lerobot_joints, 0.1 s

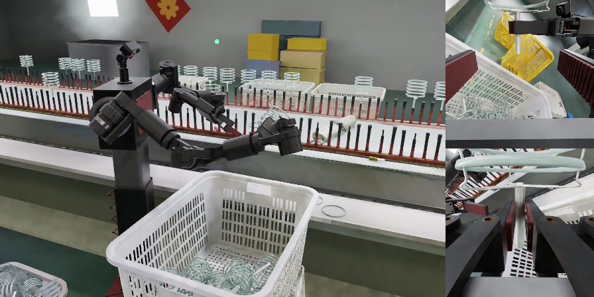R joints -42 51 113 -48 95 122 -36, 558 -239 424, -20 88 -43, 77 -13 -62, 10. L joints 3 96 -20 -94 -7 87 -128, 454 -190 436, 77 -56 -30, -23 -69 69, 86. Camera 551 -1715 915, -9 93 -34, 99 10 0
{"right_j1.pos": -42.1, "right_j2.pos": 51.0, "right_j3.pos": 113.5, "right_j4.pos": -48.3, "right_j5.pos": 95.0, "right_j6.pos": 122.2, "right_j7.pos": -36.4, "right_grip.pos": 12, "left_j1.pos": 3.4, "left_j2.pos": 96.5, "left_j3.pos": -20.1, "left_j4.pos": -94.3, "left_j5.pos": -7.2, "left_j6.pos": 87.3, "left_j7.pos": -128.3, "left_grip.pos": 100}

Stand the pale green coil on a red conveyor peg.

{"right_j1.pos": -42.1, "right_j2.pos": 51.0, "right_j3.pos": 113.5, "right_j4.pos": -48.3, "right_j5.pos": 95.0, "right_j6.pos": 122.2, "right_j7.pos": -36.4, "right_grip.pos": 0, "left_j1.pos": 2.9, "left_j2.pos": 97.5, "left_j3.pos": -18.9, "left_j4.pos": -86.2, "left_j5.pos": -7.3, "left_j6.pos": 80.1, "left_j7.pos": -128.6, "left_grip.pos": 100}
